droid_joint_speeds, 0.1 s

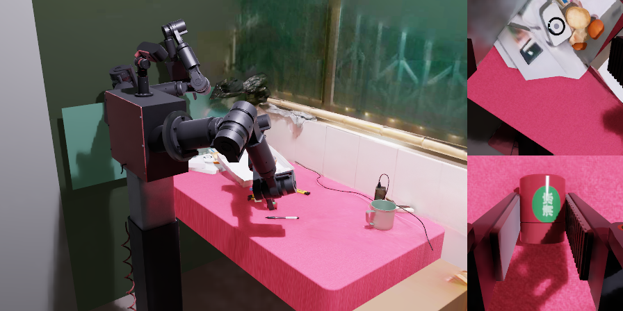R joints -56 95 73 -103 0 126 90, 403 -172 20, 20 -23 -95, -74 -67 0, 30. L joints -21 100 -131 -109 111 142 40, 377 467 358, 30 3 -95, 62 -76 17, 86. Camera -724 -1443 861, 55 76 -34, 81 -59 0

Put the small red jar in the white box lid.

[0.04, -0.01, 0.02, -0.03, 0.01, 0.06, -0.01, 0.70, 0.00, 0.00, 0.00, 0.00, 0.00, 0.00, 0.00, 0.00]
